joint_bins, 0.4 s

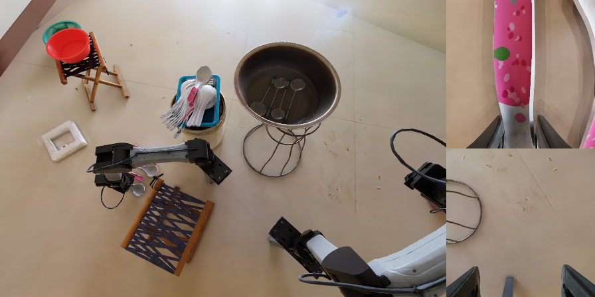R joints -13 77 97 -85 -5 -13, 270 -278 668, 44 -1 -90, 1 -100 2, 59. L joints 139 179 105 -3 3 29, -348 538 38, -14 18 -97, 93 35 -7, 25. Camera -133 11 1169, 25 24 -94, 69 -72 0

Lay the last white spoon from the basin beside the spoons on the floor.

128 128 128 128 128 128 156 128 128 128 128 128 128 15
